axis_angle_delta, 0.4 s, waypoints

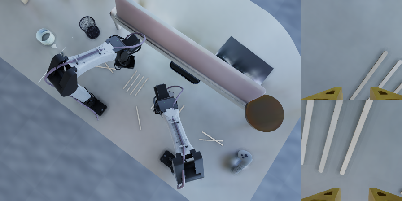R 202 -62 72, -2 -1 -100, 33 -95 1, 21. L 289 240 85, 3 -1 -100, 49 -87 2, 21. Camera 124 -43 964, 9 7 -99, 58 -81 -1

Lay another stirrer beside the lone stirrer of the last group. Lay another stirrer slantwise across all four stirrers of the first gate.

right position: -4.8 4.7 2.3; rotation: 0.06 -0.07 1.00 11.2; gripper: 2.2
left position: -2.6 7.2 1.0; rotation: -0.02 0.11 0.99 18.8; gripper: 2.2
